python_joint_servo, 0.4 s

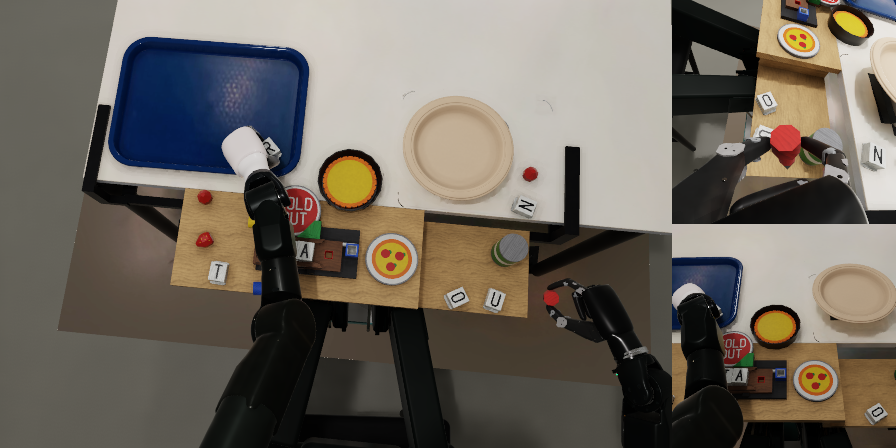R joints 1 -51 -8 -12 -1 0 29, 371 -328 119, 18 71 -68, 96 2 27, 25, tips 0 102 182, 1 142 180, -8 100 123, -30 101 120, -51 110 120. L joints -59 -5 48 45 118 13 -23, 642 242 34, 39 -32 -87, 72 69 7, 36, tips 12 103 185, 12 155 185, 14 106 127, 37 110 123, 59 116 121. Camera 226 54 1233, 22 2 -98, 9 -100 0
right.servo_j([0.018, -0.885, -0.141, -0.202, -0.024, -0.001, 0.511])
right.gripper.move(0.025)
right.move_thumb(0.000, 0.102, 0.182)
right.move_index(0.001, 0.142, 0.180)
right.move_middle(-0.008, 0.100, 0.123)
right.move_ring(-0.030, 0.101, 0.120)
right.move_little(-0.051, 0.110, 0.120)
left.servo_j([-1.029, -0.083, 0.833, 0.788, 2.054, 0.226, -0.405])
left.gripper.move(0.036)
left.move_thumb(0.012, 0.103, 0.185)
left.move_index(0.012, 0.155, 0.185)
left.move_middle(0.014, 0.106, 0.127)
left.move_ring(0.037, 0.110, 0.123)
left.move_little(0.059, 0.116, 0.121)

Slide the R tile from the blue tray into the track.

right.gripper.move(0.009)
right.move_thumb(0.000, 0.101, 0.182)
left.servo_j([-0.946, -0.173, 0.778, 0.404, 2.052, -0.026, -0.666])
left.gripper.move(0.021)
